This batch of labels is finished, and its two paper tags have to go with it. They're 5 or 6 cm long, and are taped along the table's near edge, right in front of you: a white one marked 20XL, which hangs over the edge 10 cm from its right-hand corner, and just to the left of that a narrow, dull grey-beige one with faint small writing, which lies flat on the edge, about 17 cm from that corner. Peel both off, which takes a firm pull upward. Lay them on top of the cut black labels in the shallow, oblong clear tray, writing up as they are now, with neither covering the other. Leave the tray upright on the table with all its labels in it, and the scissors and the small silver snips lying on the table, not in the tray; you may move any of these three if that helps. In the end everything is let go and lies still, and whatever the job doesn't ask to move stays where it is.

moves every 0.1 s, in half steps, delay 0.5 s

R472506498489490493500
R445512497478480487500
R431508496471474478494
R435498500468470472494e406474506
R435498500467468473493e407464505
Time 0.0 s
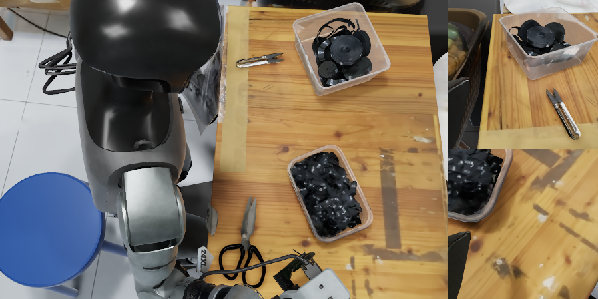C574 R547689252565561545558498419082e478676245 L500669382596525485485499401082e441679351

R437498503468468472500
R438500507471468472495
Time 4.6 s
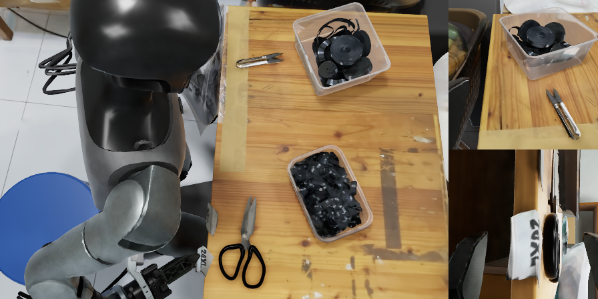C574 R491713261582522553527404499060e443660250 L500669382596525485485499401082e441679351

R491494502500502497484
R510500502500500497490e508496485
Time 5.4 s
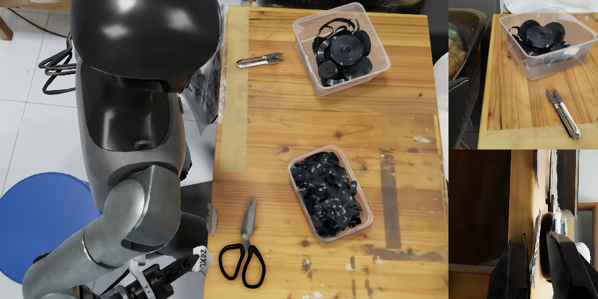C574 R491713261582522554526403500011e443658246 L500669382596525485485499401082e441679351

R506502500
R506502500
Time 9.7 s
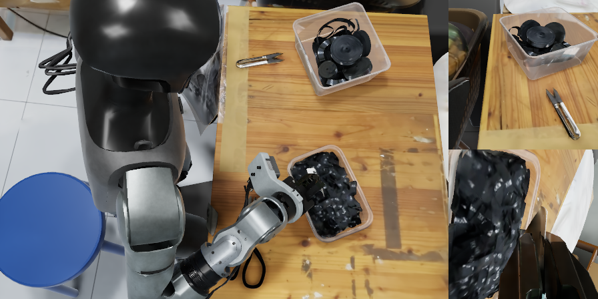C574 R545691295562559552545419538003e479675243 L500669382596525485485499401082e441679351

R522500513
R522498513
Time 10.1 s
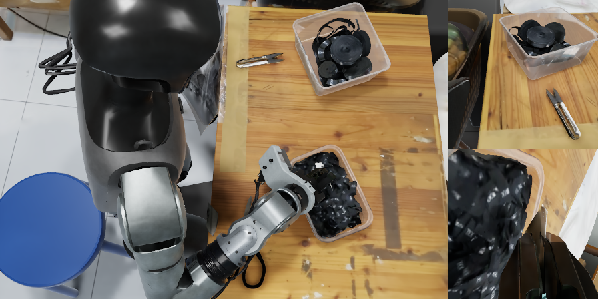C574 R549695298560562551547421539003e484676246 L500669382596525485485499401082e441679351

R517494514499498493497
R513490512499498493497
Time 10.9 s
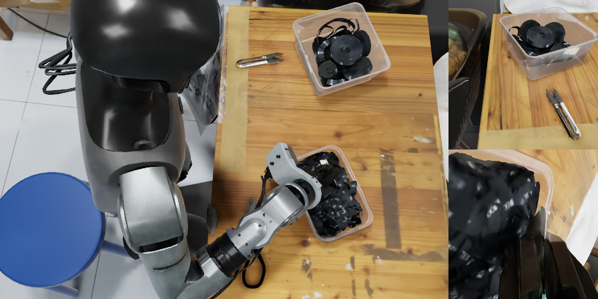C574 R551699300559563551549422540003e487677248 L500669382596525485485499401082e441679351

R505490503
R504494502
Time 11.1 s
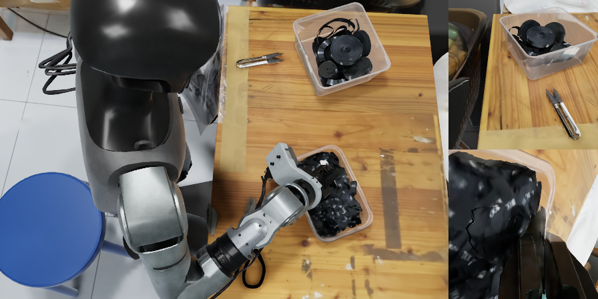C574 R552699300558563551549423540003e487677248 L500669382596525485485499401082e441679351

R503496500
hold
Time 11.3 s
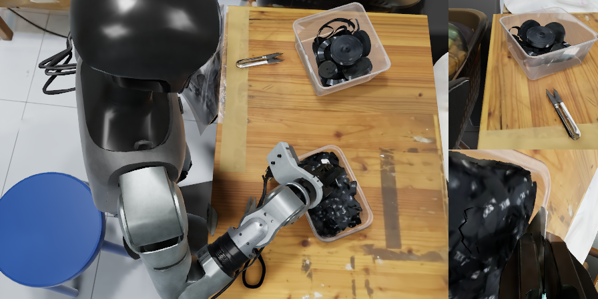C574 R552698300559563551548422541003e488677248 L500669382596525485485499401082e441679351

hold
hold
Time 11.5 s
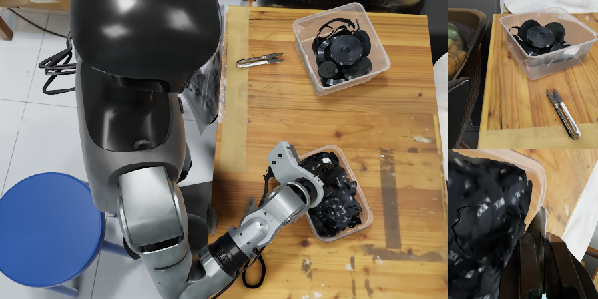C574 R553698301560562551546421541003e488677248 L500669382596525485485499401082e441679351

hold
R489508496
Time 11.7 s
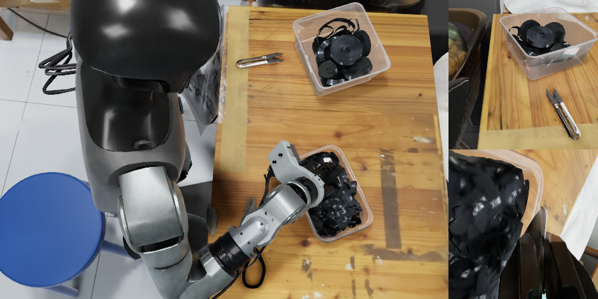C574 R553697301560561551546421541003e488677248 L500669382596525485485499401082e441679351

R478516492
R470522489
R468522490
R481510495498498501514
R493500501498498501512
R498492504498500501523
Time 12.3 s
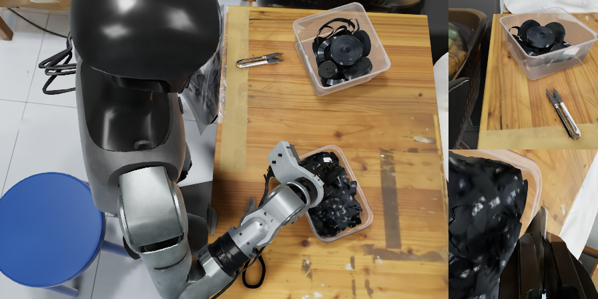C574 R552698300560561551546421540003e487677248 L500669382596525485485499401082e441679351

R498492501498500501515
R485494489500500503508
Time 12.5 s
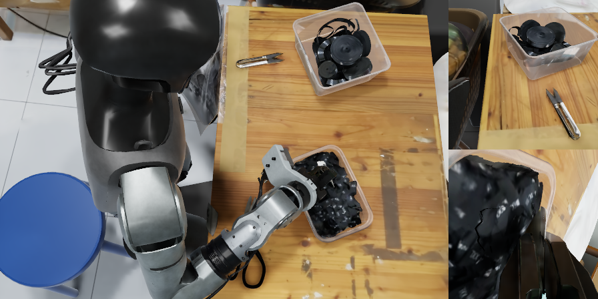C574 R550700299561561551546421540003e484677247 L500669382596525485485499401082e441679351

R469500476
R456496466
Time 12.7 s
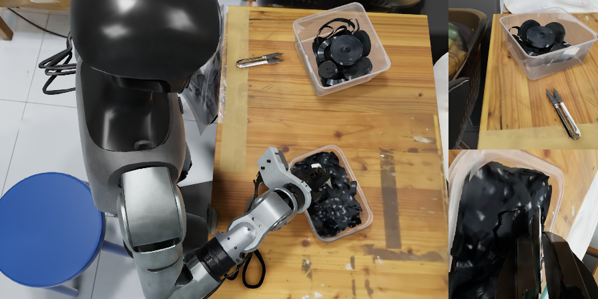C574 R548700299561561551545421540010e482677247 L500669382596525485485499401082e441679351

R455488468
R469486479
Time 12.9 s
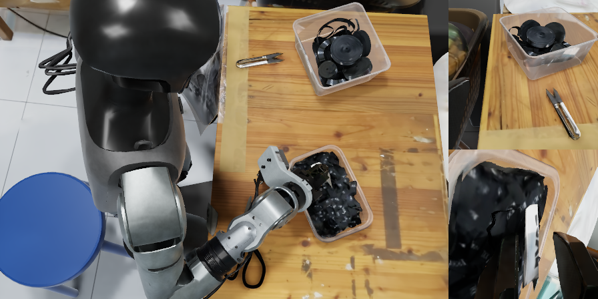C574 R548699299561561551545421541024e483677247 L500669382596525485485499401082e441679351

R465466474
R455448465
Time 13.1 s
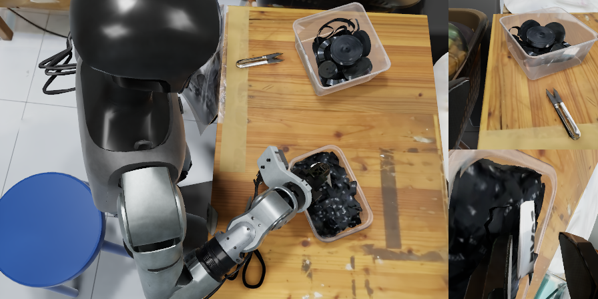C574 R547699298561561551545421541028e482676246 L500669382596525485485499401082e441679351

R463458471
R482476491
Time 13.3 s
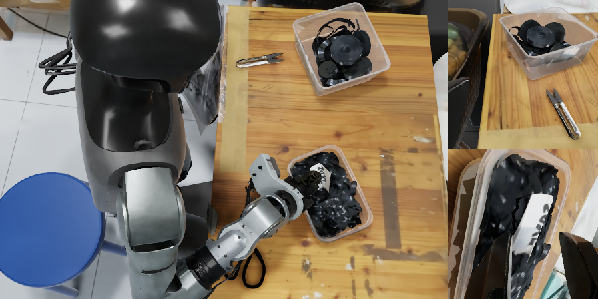C574 R543699294560562550546422542028e478675243 L500669382596525485485499401082e441679351

R494496500
R493506498
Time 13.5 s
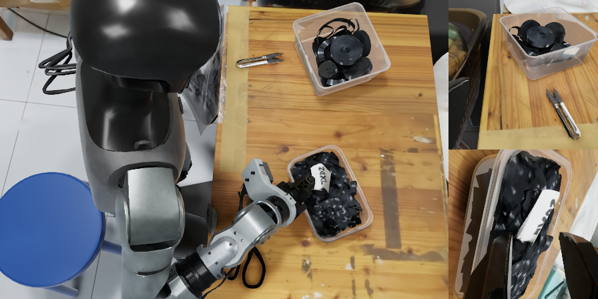C574 R541697292560562551546421541028e474673241 L500669382596525485485499401082e441679351

R495508497
R495508497
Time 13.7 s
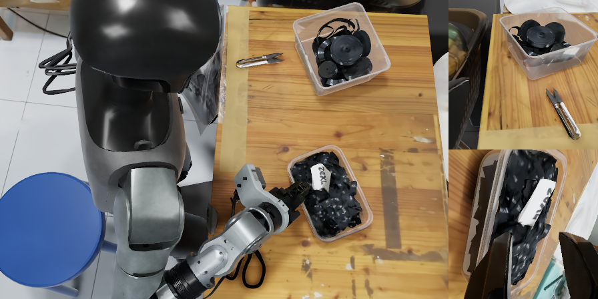C574 R537693289560562551545421542028e471670238 L500669382596525485485499401082e441679351

R496506498
R497506497
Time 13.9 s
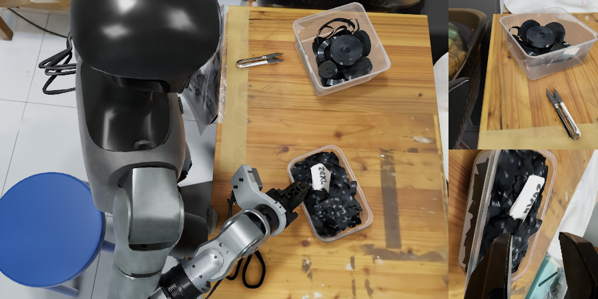C574 R536690289561560551544420541028e470669237 L500669382596525485485499401082e441679351

R499504498
hold
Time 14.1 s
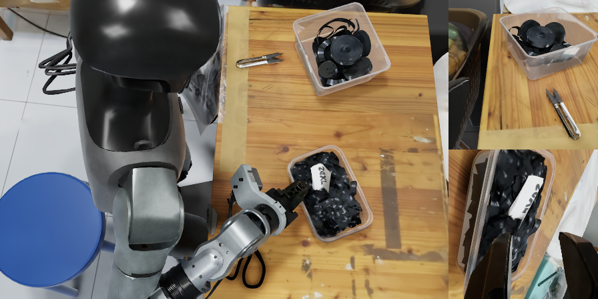C574 R536690289561560551544420541028e470669237 L500669382596525485485499401082e441679351

hold
hold
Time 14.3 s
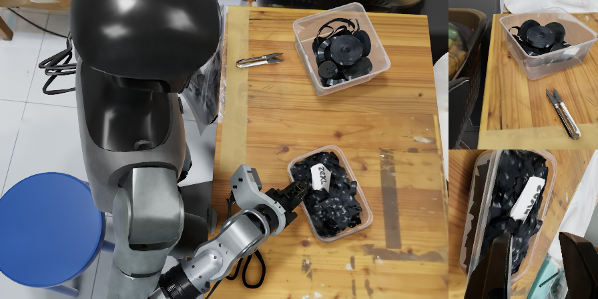C574 R536690289560561552545421541028e469669237 L500669382596525485485499401082e441679351

R474508488509502498500
R448514476516504497500
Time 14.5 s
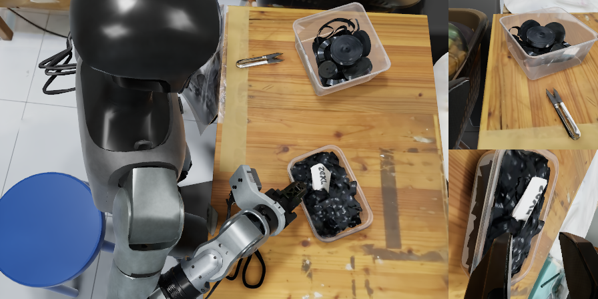C574 R536691288560561551545421541028e469669237 L500669382596525485485499401082e441679351

R433514467520504493500
R460500481517500489500
R460502481517500489494
R451506476521502490494
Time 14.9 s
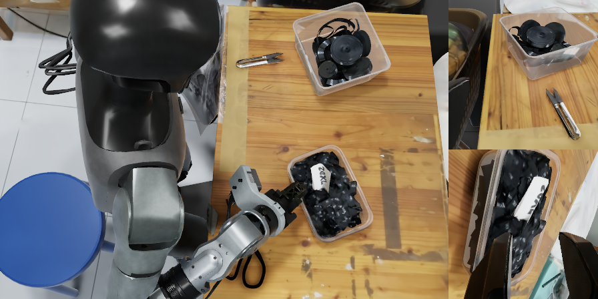C574 R535691288560561551546421540028e468668237 L500669382596525485485499401082e441679351

R432516466522504495500
R455508478516502494500
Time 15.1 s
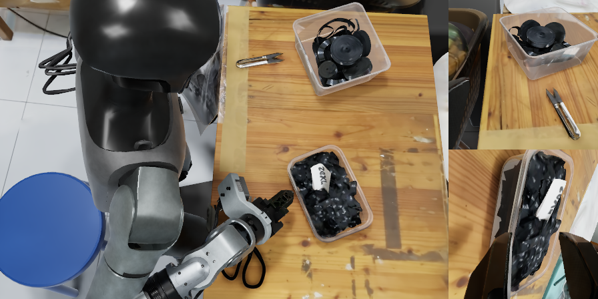C574 R529694285560560553548420536028e460664236 L500669382596525485485499401082e441679351

R452510477516500494500
R443514475518502493500
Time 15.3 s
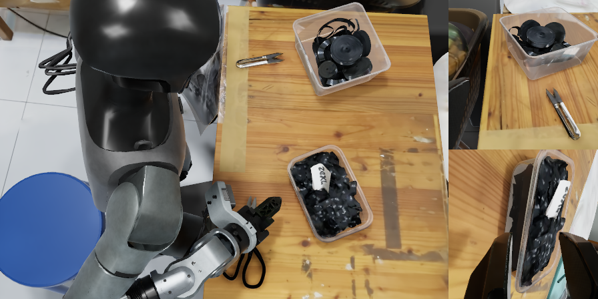C574 R525694283562555556546417531027e454659236 L500669382596525485485499401082e441679351

R426524465520504496500e473478518
R447518477516502497500
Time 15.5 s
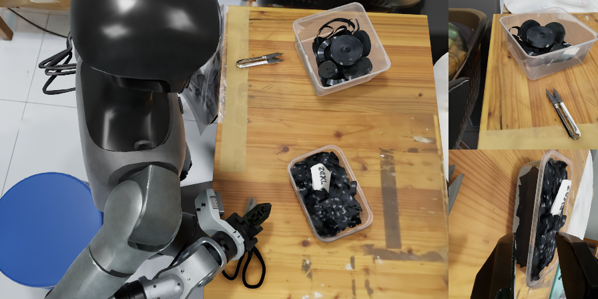C574 R520695280564550558545414525023e450654237 L500669382596525485485499401082e441679351

R442524481516500497493
R435528482519500495493
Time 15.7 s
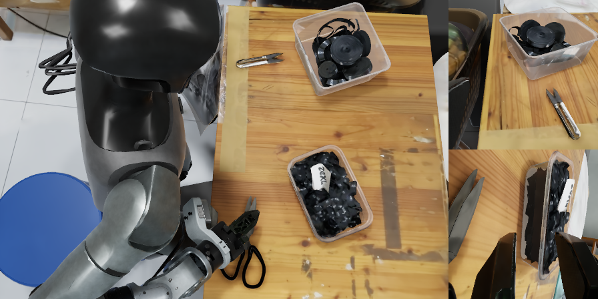C574 R516696278565546561543412520023e447651237 L500669382596525485485499401082e441679351

R424536481520500496500
R439530486516498497500
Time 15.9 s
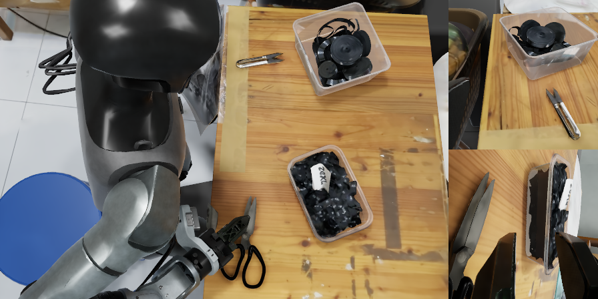C574 R511697276566541562541410515023e445649238 L500669382596525485485499401082e441679351

R456532503510496497500
R467534517507494496500
